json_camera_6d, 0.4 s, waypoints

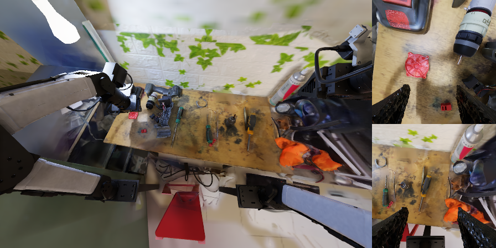R 360 -89 328, 5 2 100, 100 5 -5, 71. L -259 -70 586, 3 21 98, 100 -7 -1, 66. Camera 561, -3 -45 -89
{"right": {"position": [0.360, -0.089, 0.328], "rotation": [0.051, -0.999, 0.013, 0.998, 0.050, -0.048], "gripper": 0.071}, "left": {"position": [-0.259, -0.070, 0.586], "rotation": [-0.061, -0.975, 0.214, 0.998, -0.066, -0.014], "gripper": 0.066}}

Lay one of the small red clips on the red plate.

{"right": {"position": [0.360, -0.089, 0.328], "rotation": [0.051, -0.999, 0.014, 0.998, 0.050, -0.048], "gripper": 0.070}, "left": {"position": [-0.226, -0.002, 0.565], "rotation": [-0.166, -0.973, 0.164, 0.986, -0.161, 0.041], "gripper": 0.066}}
